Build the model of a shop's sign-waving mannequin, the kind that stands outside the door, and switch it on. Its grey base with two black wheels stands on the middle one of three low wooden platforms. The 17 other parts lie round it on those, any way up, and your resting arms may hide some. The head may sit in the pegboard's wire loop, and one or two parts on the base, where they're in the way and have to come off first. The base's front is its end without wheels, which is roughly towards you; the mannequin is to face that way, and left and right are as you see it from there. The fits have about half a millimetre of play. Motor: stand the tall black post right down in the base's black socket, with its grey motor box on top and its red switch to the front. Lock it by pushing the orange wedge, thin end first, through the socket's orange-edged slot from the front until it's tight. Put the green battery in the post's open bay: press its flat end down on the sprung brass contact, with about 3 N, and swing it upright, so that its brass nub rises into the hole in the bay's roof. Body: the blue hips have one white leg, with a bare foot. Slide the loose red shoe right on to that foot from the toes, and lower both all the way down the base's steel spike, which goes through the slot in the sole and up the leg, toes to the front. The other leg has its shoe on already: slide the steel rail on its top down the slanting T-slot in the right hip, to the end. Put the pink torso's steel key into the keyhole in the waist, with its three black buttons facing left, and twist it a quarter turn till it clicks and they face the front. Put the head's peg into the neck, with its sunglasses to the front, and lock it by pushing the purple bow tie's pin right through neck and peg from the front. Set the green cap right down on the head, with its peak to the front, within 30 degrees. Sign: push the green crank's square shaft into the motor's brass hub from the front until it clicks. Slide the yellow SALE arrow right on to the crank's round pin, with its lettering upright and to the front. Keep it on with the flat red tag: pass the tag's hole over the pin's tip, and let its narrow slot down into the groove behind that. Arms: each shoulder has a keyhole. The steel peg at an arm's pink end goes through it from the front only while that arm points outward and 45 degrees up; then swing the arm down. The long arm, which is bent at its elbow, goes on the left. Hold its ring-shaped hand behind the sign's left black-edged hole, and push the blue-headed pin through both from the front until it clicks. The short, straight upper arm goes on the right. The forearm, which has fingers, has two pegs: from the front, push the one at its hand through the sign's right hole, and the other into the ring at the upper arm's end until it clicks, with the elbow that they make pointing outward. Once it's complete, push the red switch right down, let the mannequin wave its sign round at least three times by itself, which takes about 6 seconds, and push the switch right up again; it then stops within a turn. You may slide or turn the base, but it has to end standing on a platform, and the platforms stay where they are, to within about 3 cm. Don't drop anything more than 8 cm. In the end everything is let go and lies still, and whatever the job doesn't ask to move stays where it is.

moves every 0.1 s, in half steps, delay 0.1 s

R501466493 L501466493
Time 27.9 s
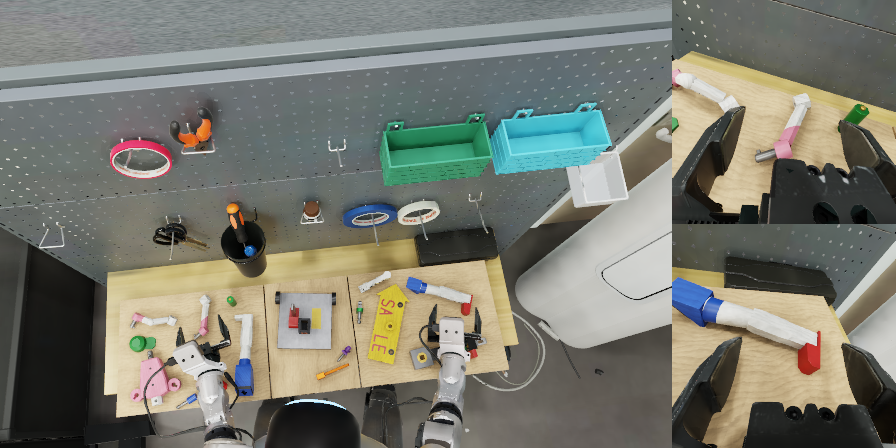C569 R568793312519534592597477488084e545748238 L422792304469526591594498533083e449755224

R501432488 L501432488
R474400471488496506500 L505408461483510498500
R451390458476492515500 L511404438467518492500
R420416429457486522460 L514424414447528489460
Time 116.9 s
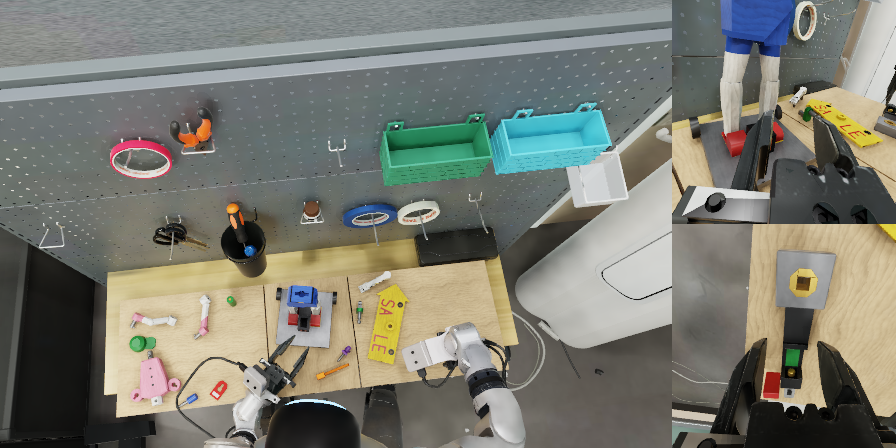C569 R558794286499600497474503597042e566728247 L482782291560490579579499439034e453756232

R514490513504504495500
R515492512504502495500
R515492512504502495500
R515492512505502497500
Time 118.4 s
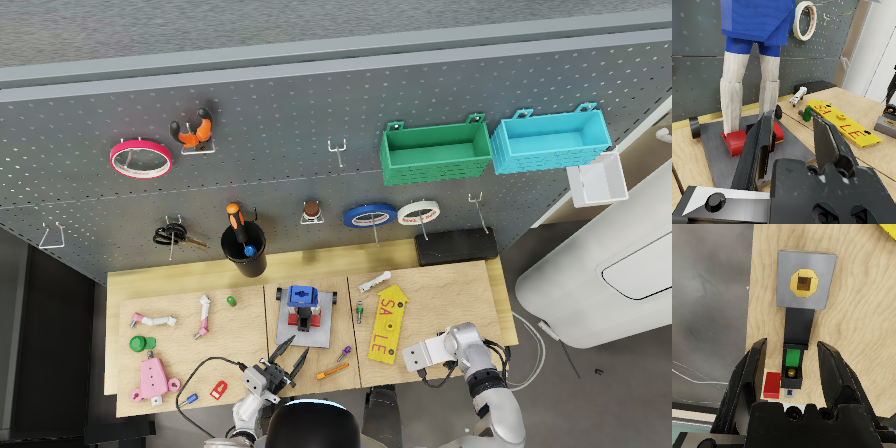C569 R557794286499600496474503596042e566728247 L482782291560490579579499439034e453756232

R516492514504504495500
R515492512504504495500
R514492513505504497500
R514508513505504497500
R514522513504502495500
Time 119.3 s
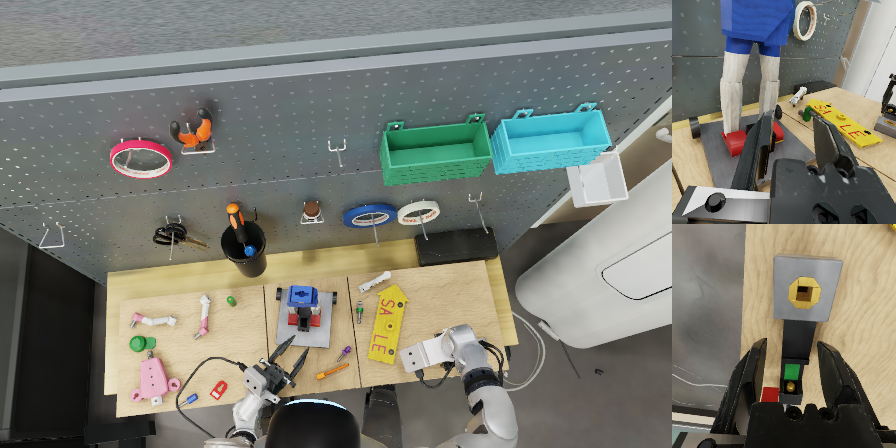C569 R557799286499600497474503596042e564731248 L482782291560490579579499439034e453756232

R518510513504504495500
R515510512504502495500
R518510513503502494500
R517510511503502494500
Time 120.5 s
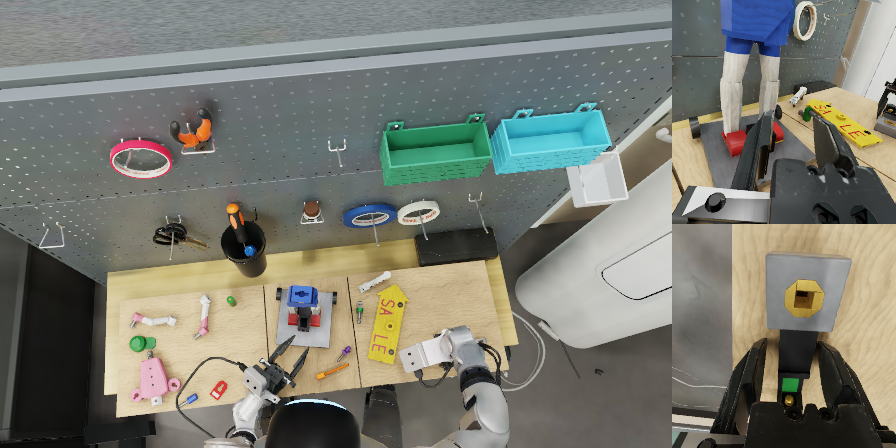C569 R558803287500600498474502597042e561733250 L482782291560490579579499439034e453756232

R515496508
R515496508
R514496509
R515496508
R515496508
R514496509
R519494510
R523492515
R523492513
R520494512
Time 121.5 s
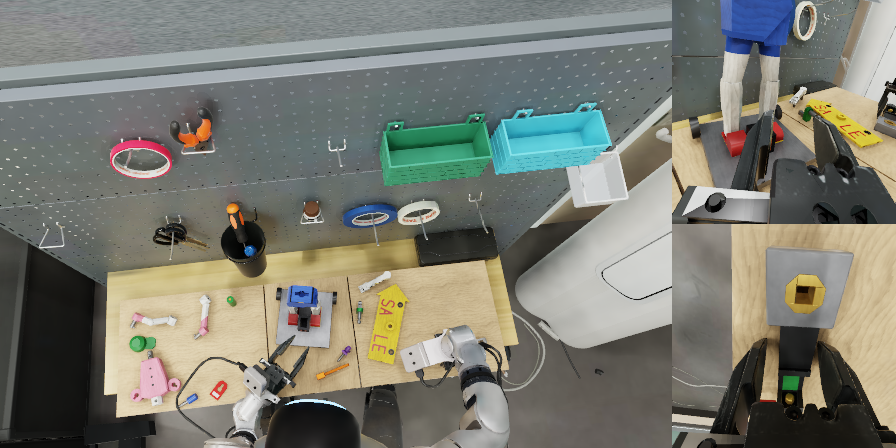C569 R559803287500600498474502597042e561732250 L482782291560490579579499439034e453756232

R514494511503502496460
R516494510503502496460
R514494511503502496473
R514494511503502496475
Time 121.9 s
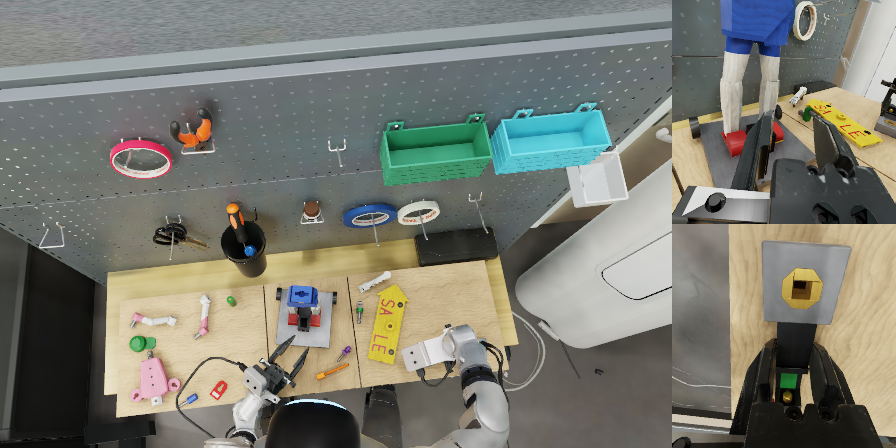C569 R559803287500600498474502597026e561732250 L482782291560490579579499439034e453756232

R514494511503502496475
R514494511503504496475
R510482506503504496490
R505470504503504496490
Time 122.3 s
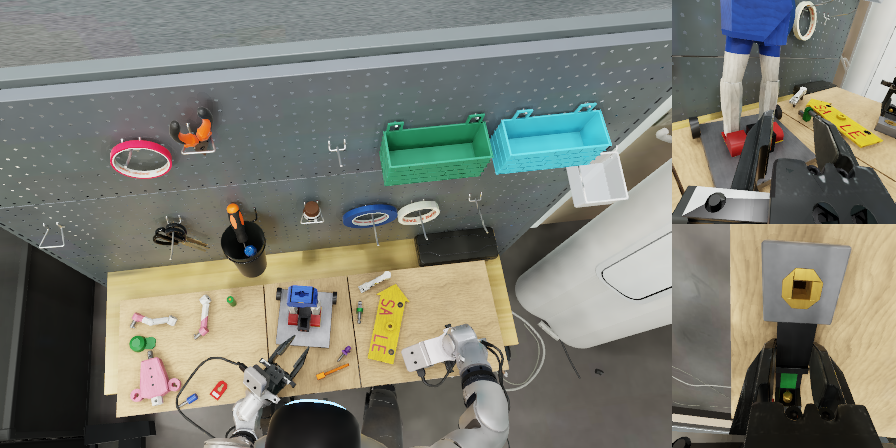C569 R559803287500600497474503597026e562732250 L482782291560490579579499439034e453756232

R504446507504502495490
R505426513505504497490
R508442516506504499490
R506466515504504500490
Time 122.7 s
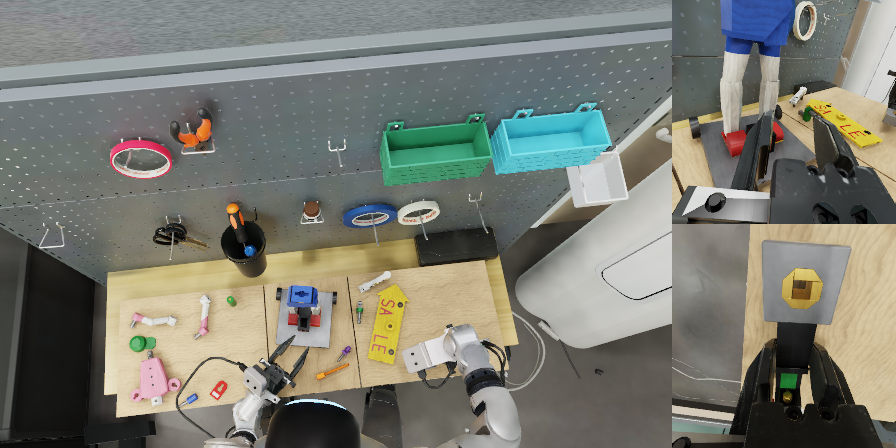C569 R559795286502600497473503596026e565729247 L482782291560490579579499439034e453756232

R507486514504504500490
R512490514504506498490
R512490514505506497490
R514490513505506497490
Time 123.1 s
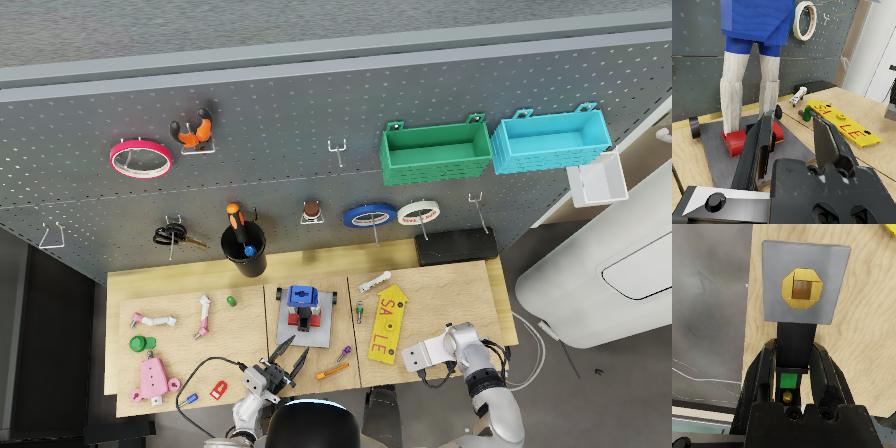C569 R558794286501600497473503596026e566728247 L482782291560490579579499439034e453756232

R513488516505504497490
R515488515505504497490
R515490515505506497490
R515488515505506497490
R515490515505504497490
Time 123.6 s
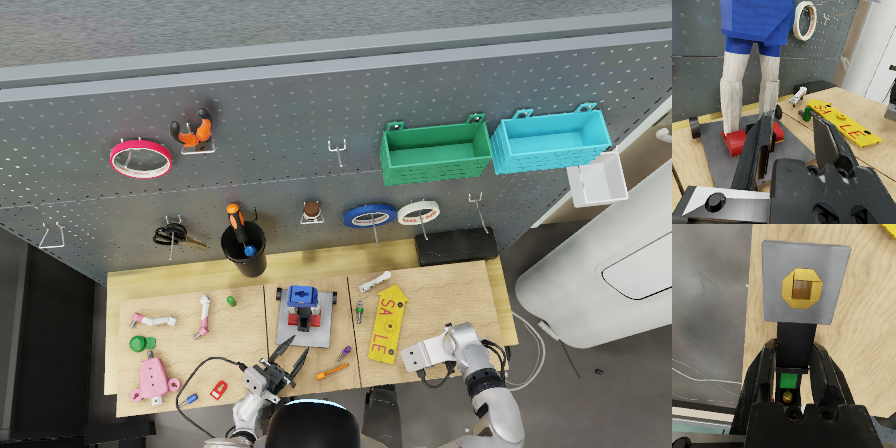C569 R558794286501600497473503596026e566728247 L482782291560490579579499439034e453756232

R515490515505504497490
R515490515505504497490
R516490514505506497490
R516490514505504497490
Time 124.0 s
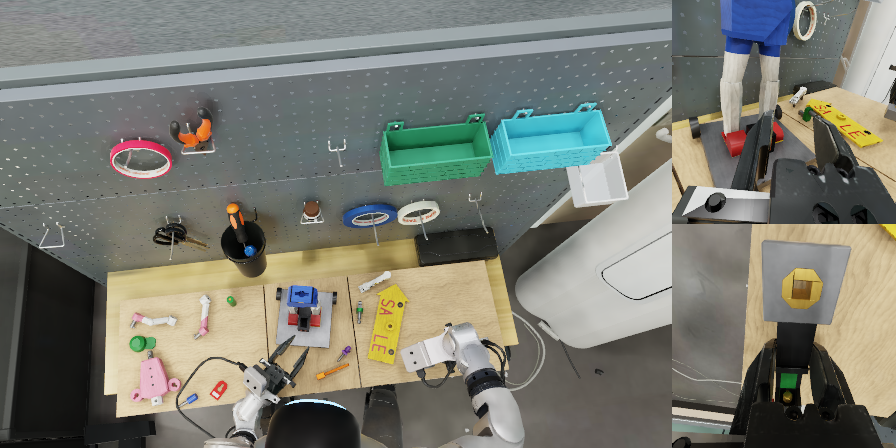C569 R557794286501600497473503596026e566728245 L482782291560490579579499439034e452756231

R495486507515506508490 L512490496509510513500
R475482499525508518490 L523482493518518527500
R458464506544514529490 L543470487530530541508
R450448526560518537490 L551464485534536548508
R450438535568522539490 L553462484538540552509
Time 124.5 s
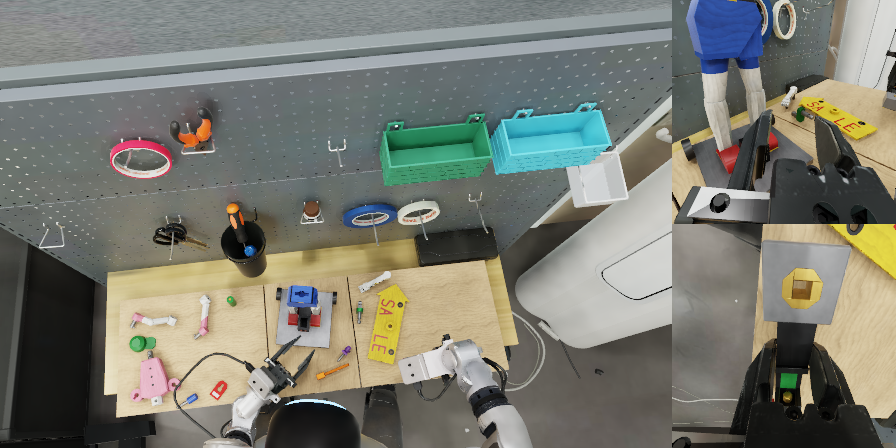C569 R551793281486598513480484597026e569728236 L488778289573493568568522430041e449755229

R450432539572522539490 L550460488539538554505
R452430538571522538490 L548460489539538554507
R456430536571522538490 L545460488539536554505
R457432534571522538490 L545462488539536554507
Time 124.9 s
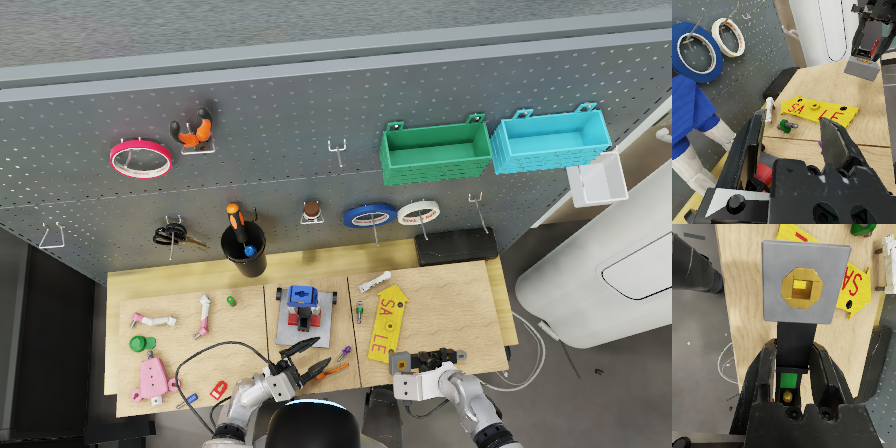C569 R541785283468581550501448585026e570727223 L497773286588506548537556426049e446754226

R457432529570520536490 L547462487539536554500
R457434525569520534490 L546460485539538554505
R456436518568518535490 L545458488540538551500
R465448511557514527490 L545458486540538551500
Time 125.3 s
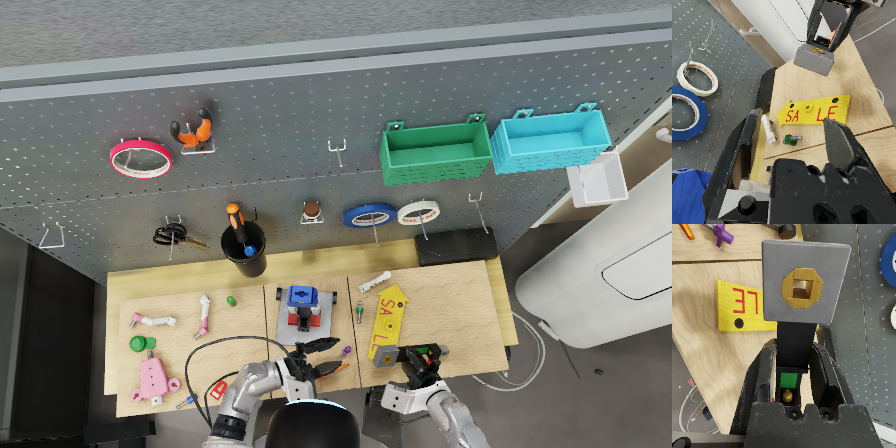C569 R532775285462546580528423558026e565731214 L505767283592526530499577437054e446755229

R475464504544510520490 L545460486540536551500
R489480501525504509490 L537466488534530543500
R497492499513502503490 L527474491525522535500
R504498500 L515484494514512518500
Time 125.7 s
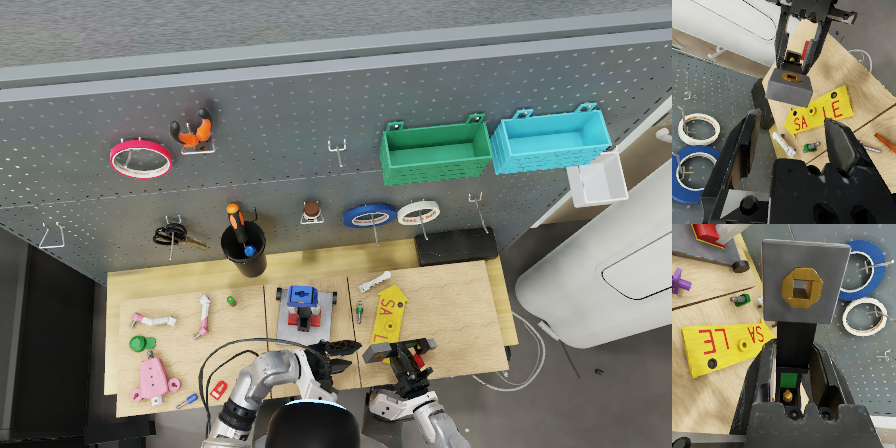C569 R529771286462528588538418542026e562734211 L511762281587546519465583456055e447755236

R504498500 L507490496505506506500
R504498500 L502494499
R504498500 L501492502
R504498500 L502492504
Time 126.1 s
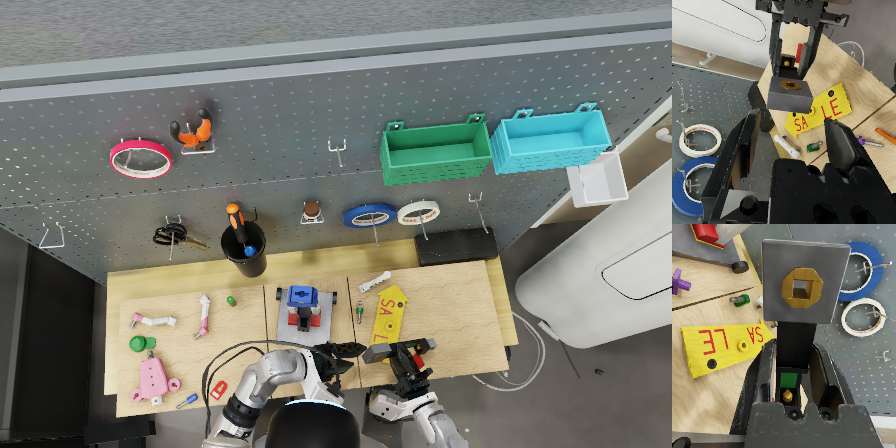C569 R529771286462527588538418542026e561734211 L512762280585549518461582459055e447755239

R503498501 L502492504
R503498501 L501492502
R505496502 L501494502
R505496502 L501494502
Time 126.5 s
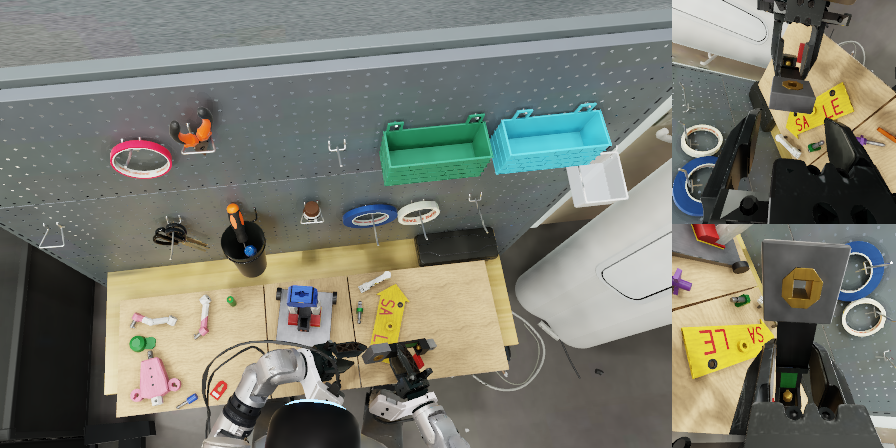C569 R529771286462528588538418542026e561735211 L512762280586549518461583459055e448755239

R505496502 L501494502
R505496502 L500494500
R505496502 L501494502
R505496502 L501494502
R505496502 L501496502
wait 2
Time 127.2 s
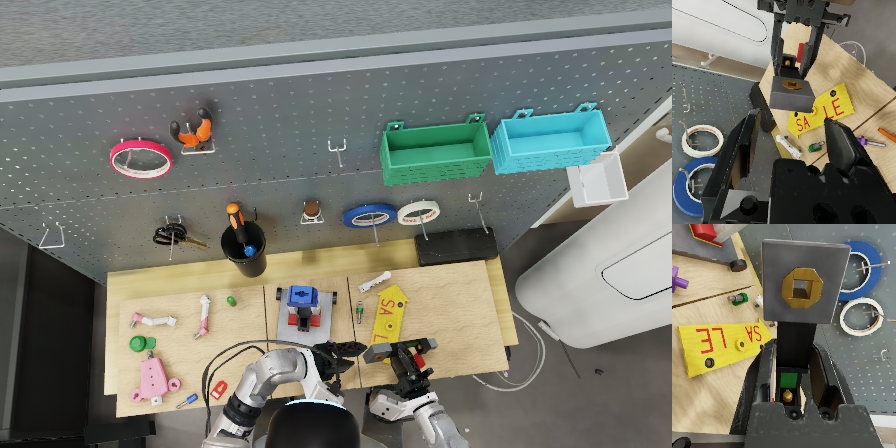C569 R529771286463527589538417541026e561734211 L512761280586548518462583459055e448755239

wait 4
L513504503
L522510504
L526516507
L521518505
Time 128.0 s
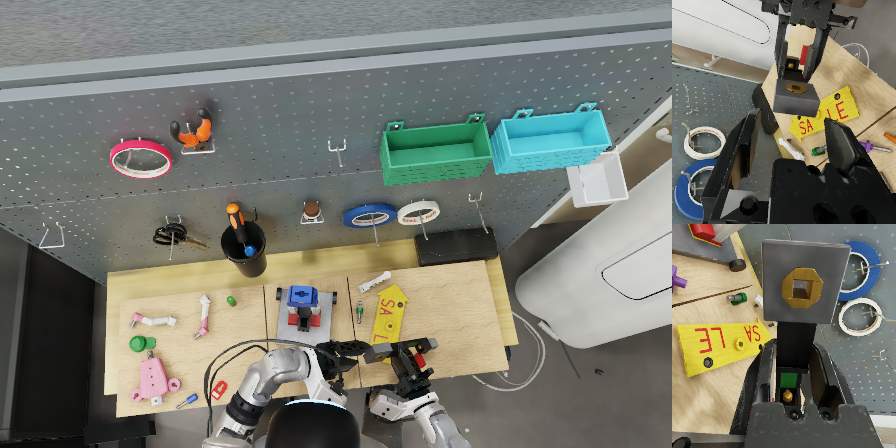C569 R529771286463527589537417541026e562734211 L515762281586547518463583459055e449755240

L518516504
L517514502
L513510503
L513510503503500501500
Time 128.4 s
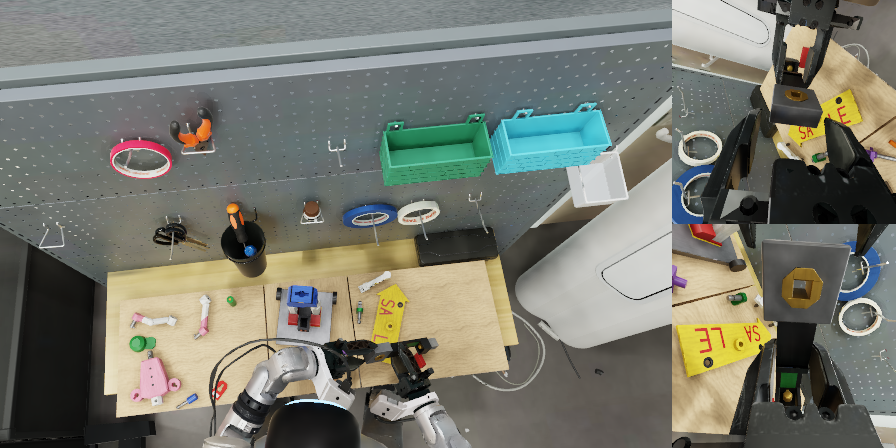C569 R529771286463527589537417541026e562734211 L518764281586548518463583459055e451756240

L513510504
L515510503
L510508502
L506506499
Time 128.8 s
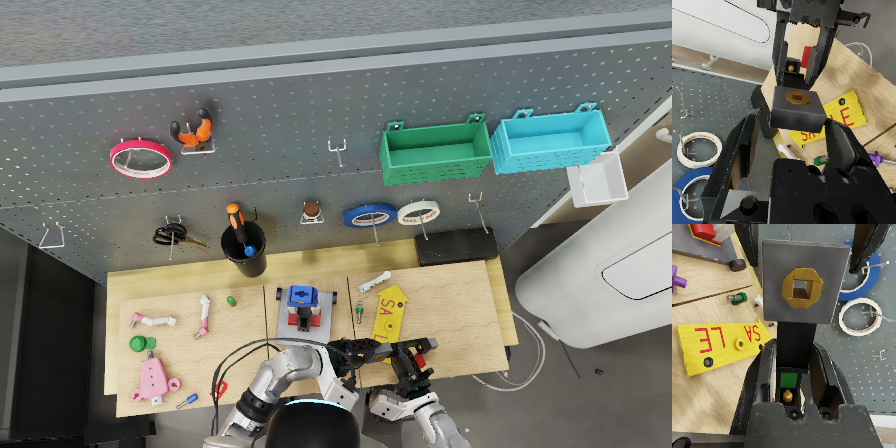C569 R529771286463527589537417541026e562734211 L520765282586547518463584460055e452756241

L502502499
hold
hold
L502502499501502502460
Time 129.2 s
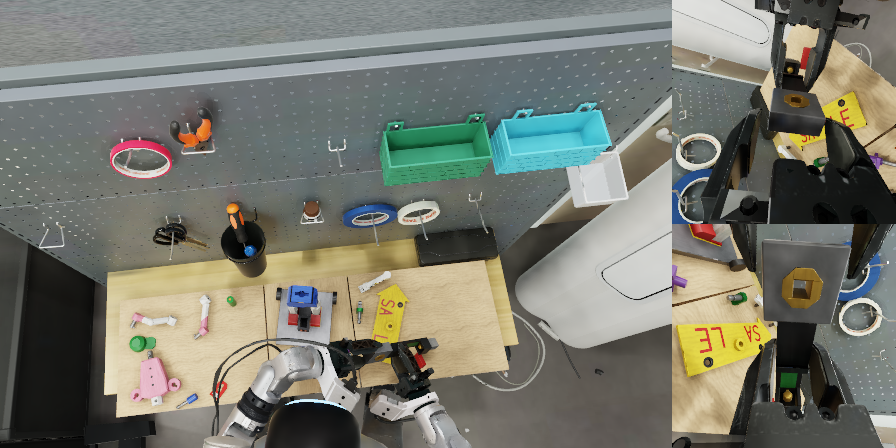C569 R529771286463527589537417541026e562734211 L520765282586547518463584460055e452756241

L502502499501502502460
L502502499501502502460
L502502499500500500460
L502502499500500500460
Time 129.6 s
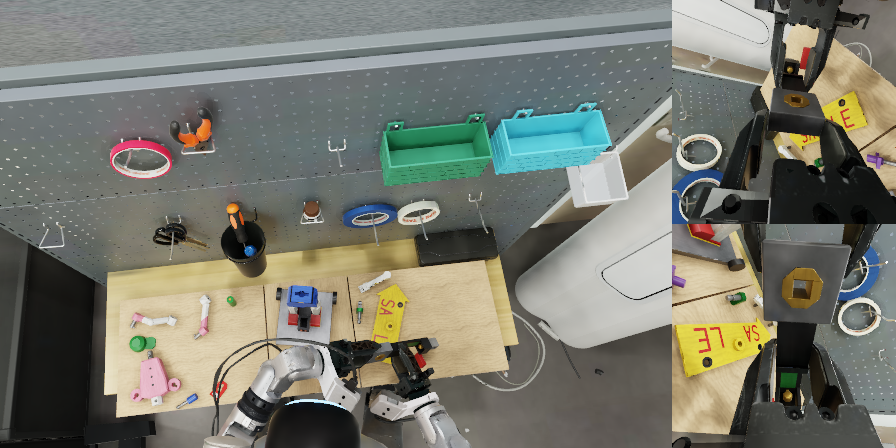C569 R529770286463526589537417540026e562734211 L520765282586547518463584460044e452756241

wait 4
R497502499498498501514
R497502499498498501512
R497500499500500500510
L502496499
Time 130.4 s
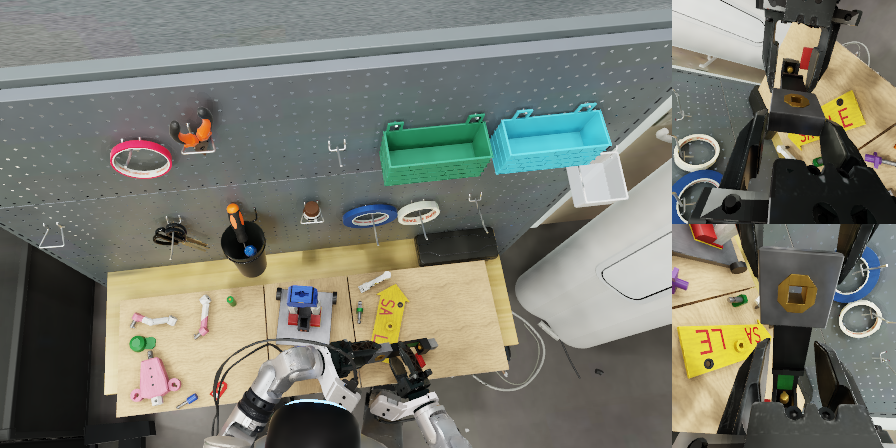C569 R529770286462526588537417541037e562734211 L520766282586548518462583460044e452756241

hold
L500496500
R508500489 L500496500
R511496478 L500496500
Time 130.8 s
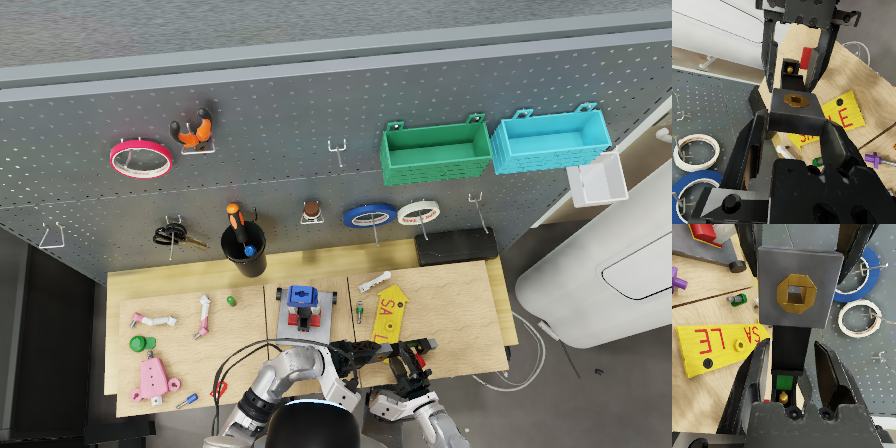C569 R529770286462526589537416541037e562734210 L520766282586548518462583460044e452756241

R510494481
R509490486
R509492486
R510494484
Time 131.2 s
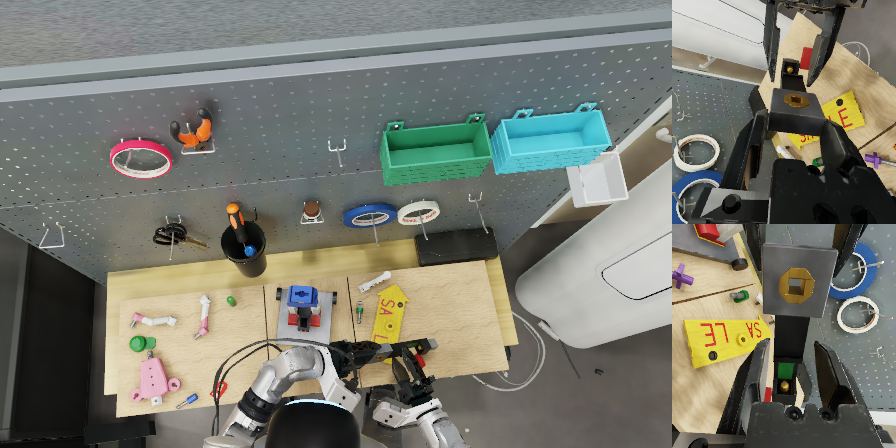C569 R531770282463527589537417541037e562732208 L520766282586548518462583460044e452756241

R508492485
R507492487
R507494487
R507494487
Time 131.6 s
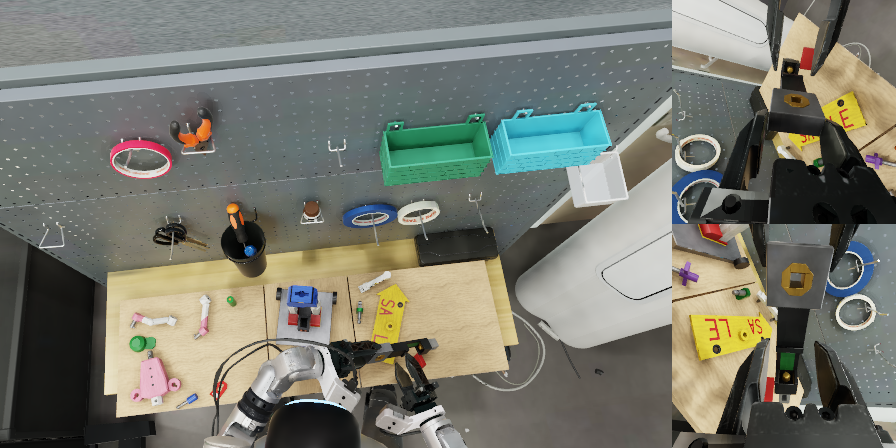C569 R532769279463526589537417540037e563729207 L520765282586547518462584460044e452756241

R506496490
R503498496
hold
hold
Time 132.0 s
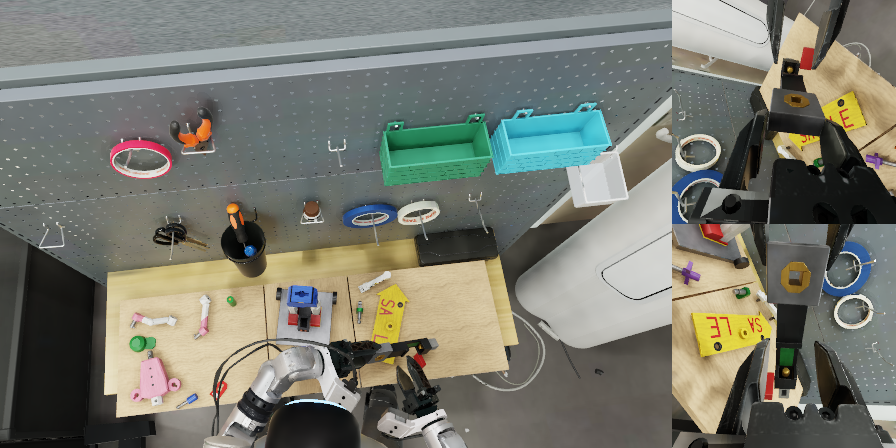C569 R532768278463526589537416540037e563728206 L520765282586547518462584460044e452755243

hold
L479494511502508517490
L457488522502516535490
L435478536503526555490
L425474539501528563490
L417476543501530567490
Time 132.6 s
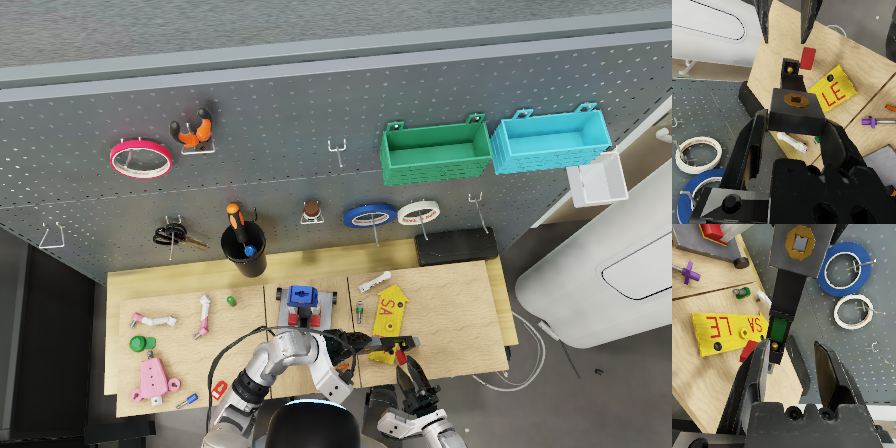C569 R532768278463526589537416540037e563728206 L511761287572569510436571472044e448749256

L412482543497528569490e446390613
L409482542498528571490
L412484539496528570490
L418482538495528568490
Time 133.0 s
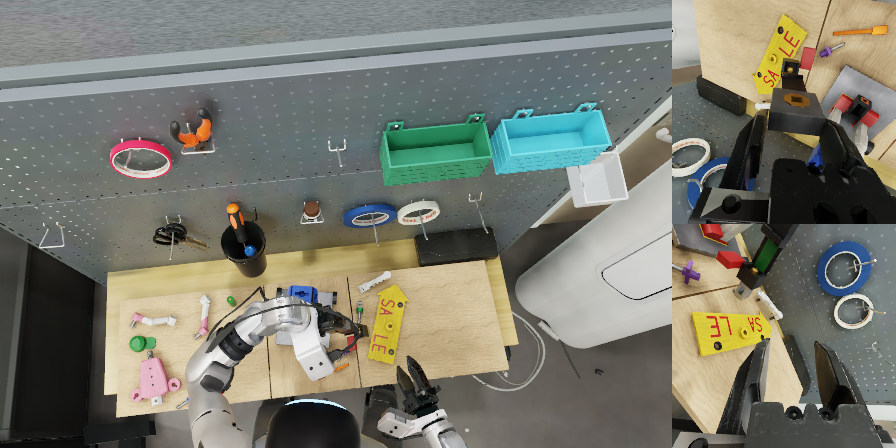C569 R532768278463526589537416540037e563728206 L496756295539592502409539490044e442729274

L410482544496526570490
L421484539496520558490
L432488533499512546490
L456494523499504525490
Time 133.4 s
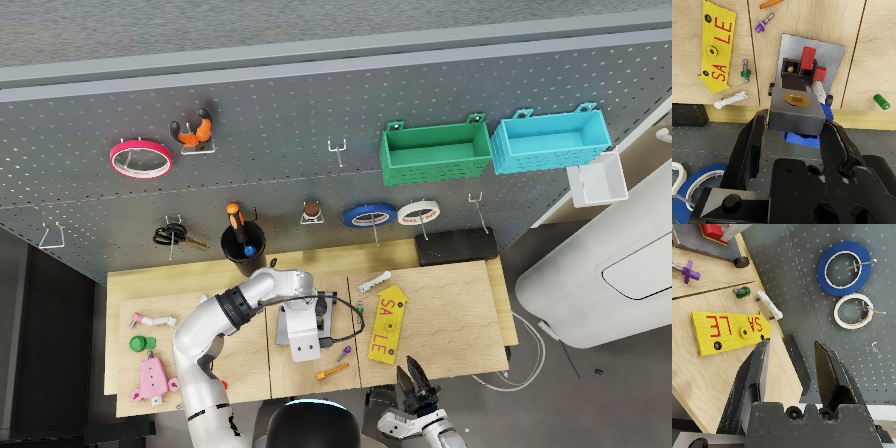C569 R532768278463526589537416540037e563728206 L483753300504600497400505507044e444710281

L478492518502498512490
L492490515504494503490
L498484517506494499490
L498482519508494498490
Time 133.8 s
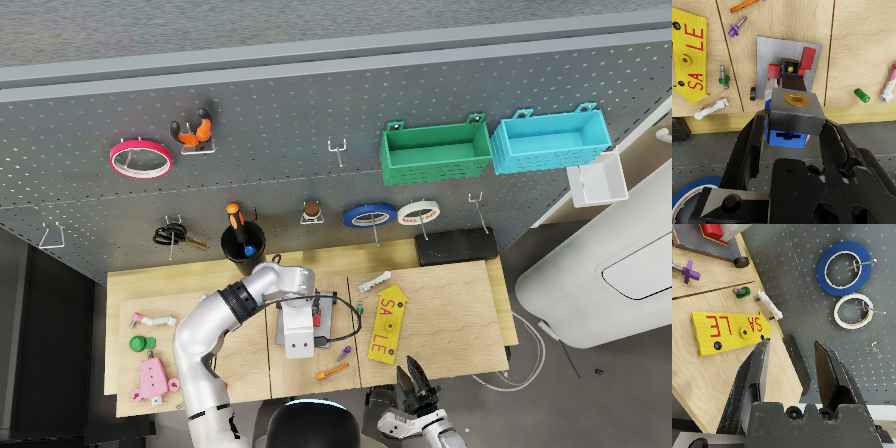C569 R532768278463526589537416540037e563728206 L481754300499600495400499509044e445707281

L497482520508494498490
L497482520508492498490
L495482521508492498490
L497482520508492498490
L497482520507494501490
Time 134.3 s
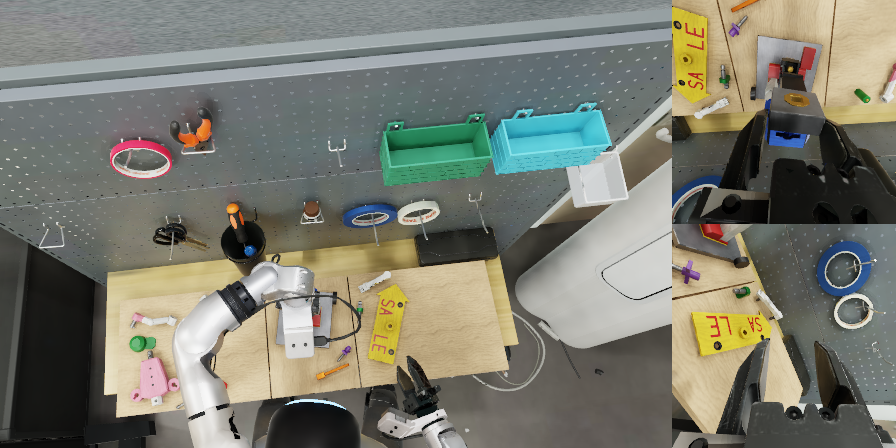C569 R532768278463526589537416540037e563728206 L481754300499600495400500509044e445707281

L497482520507494501490
L497482520506494499490
L497482520508494498490
L497482520508494498490
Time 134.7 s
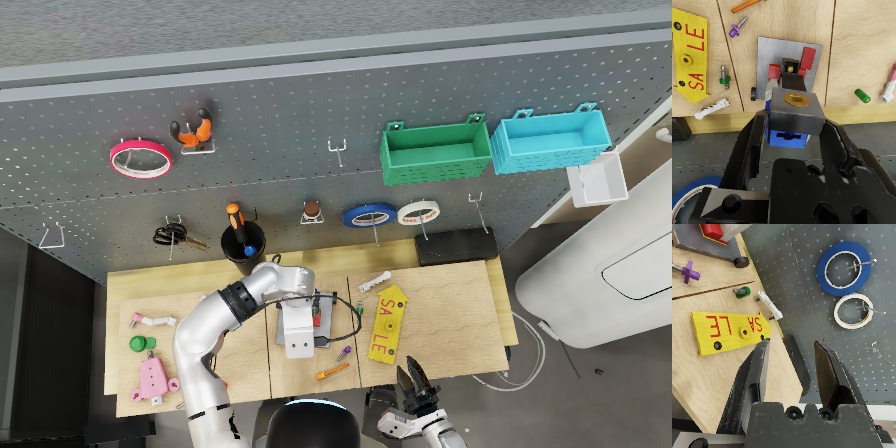C569 R532768278463526589537416540037e563728206 L481754300499600495400499509044e445707281

L497482520508494498490
L497482520509492500490
L497482520509492500490
L498482522508492498490
L496482522508494498490
L496482522508494498490
